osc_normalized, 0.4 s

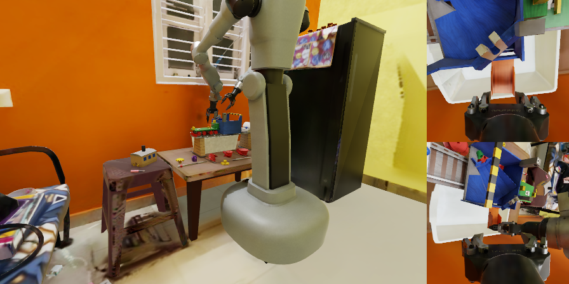R 521 -77 332, 2 69 -72, -17 71 68, 79. L 552 31 207, 24 -1 -97, 13 99 3, 50. Camera -814 885 450, 81 -53 -25, -54 -84 1

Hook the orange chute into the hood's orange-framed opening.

[0.000, 0.000, 0.000, 0.000, 0.000, 0.000, -0.56, -0.022, 0.005, -0.006, -0.003, -0.004, 0.078, 0.85]
